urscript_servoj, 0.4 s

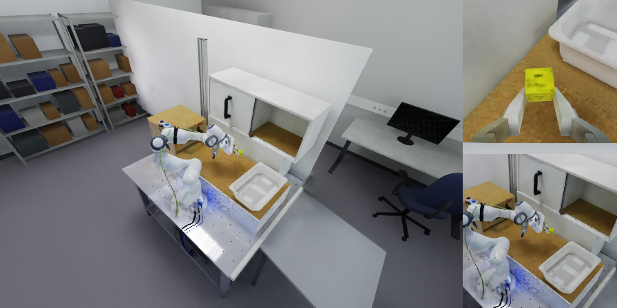R joints -53 -63 53 -162 25 148 78, 416 -105 159, 43 -57 -70, -81 -58 -2, 36. Camera -615 -879 1257, 58 48 -66, 67 -74 6
servoj([-0.9176, -1.0930, 0.9281, -2.8207, 0.4322, 2.5828, 1.3589])
rq_move(138)

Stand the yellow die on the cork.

servoj([-1.0259, -1.2145, 1.2087, -2.8306, 0.4633, 2.4556, 1.7099])
rq_move(255)
